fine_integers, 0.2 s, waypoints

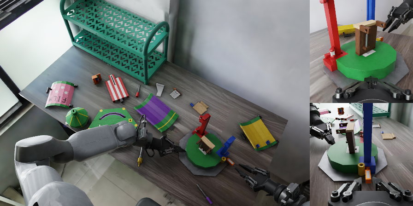R 506 -73 52, 25 84 -49, 96 -28 0, 25. L 458 155 21, 43 -80 -43, -88 -47 0, 0. Camera 62 53 1073, 43 28 -86, 54 -84 0
50585,-7257,5221,-18291,-13675,-10735,2470,45762,15456,2060,19521,-11631,12290,11

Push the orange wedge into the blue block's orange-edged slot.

50587,-7307,5187,-18222,-13756,-10728,2526,46413,14448,2460,19484,-11533,12436,164
